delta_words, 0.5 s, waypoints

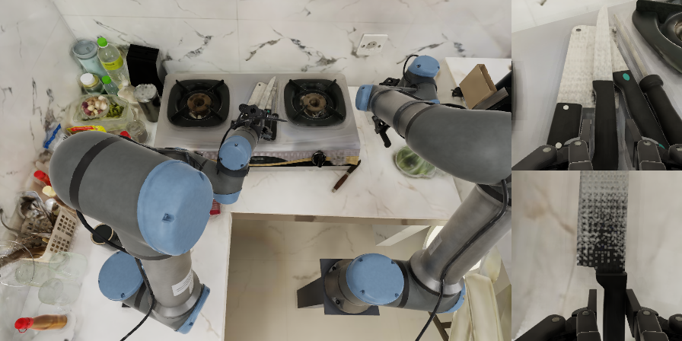R 496 882 635, 0 100 0, 97 0 24, 26. L 13 789 585, 18 62 76, 95 9 -29, 32. Camera 941, 2 89 46, 100 -2 0

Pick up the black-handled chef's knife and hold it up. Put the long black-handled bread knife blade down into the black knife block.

R right 0 tipaway 0 close 26 L right 2 down 6 near 2 tipaway 2 tipright 1 open 1
